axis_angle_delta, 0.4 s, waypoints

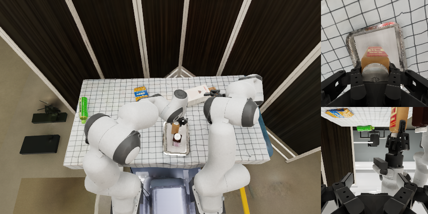R 469 -265 262, -3 100 0, -100 -3 1, 85. L 375 -78 138, -6 2 -100, -30 -96 0, 43. Camera -118 13 1253, 49 1 -87, -3 -100 -2

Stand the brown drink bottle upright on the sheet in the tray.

right position: 0.0 0.0 0.2; rotation: 0.10 -0.21 -0.97 0.3; gripper: 8.5
left position: 0.3 -0.8 -1.5; rotation: -0.44 0.00 0.90 1.0; gripper: 0.3
